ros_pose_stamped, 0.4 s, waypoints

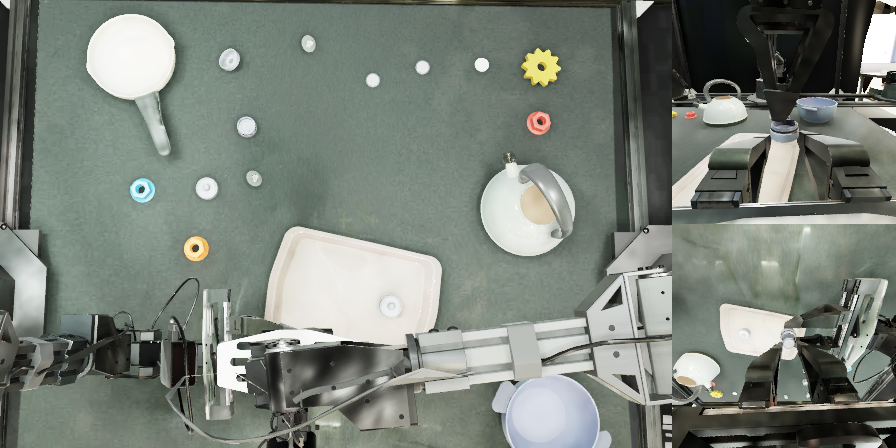R -52 36 129, 1 -2 -100, 0 100 -1, 18. L -55 40 96, 1 -100 8, -100 -1 0, 24. Camera 7 17 856, 11 -3 -99, 0 -100 3
right_pose: {position: {x: -0.0515, y: 0.0356, z: 0.1291}, orientation: {x: 0.001, y: 1.000, z: -0.008, w: 0.004}}
right_gripper: {position: 0.0178}
left_pose: {position: {x: -0.0550, y: 0.0403, z: 0.0956}, orientation: {x: 0.481, y: -0.478, z: 0.521, w: 0.518}}
left_gripper: {position: 0.0245}

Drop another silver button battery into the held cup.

right_pose: {position: {x: -0.0558, y: 0.0354, z: 0.1321}, orientation: {x: 0.000, y: 1.000, z: -0.002, w: 0.002}}
right_gripper: {position: 0.0000}
left_pose: {position: {x: -0.0551, y: 0.0403, z: 0.0957}, orientation: {x: 0.481, y: -0.478, z: 0.522, w: 0.517}}
left_gripper: {position: 0.0153}
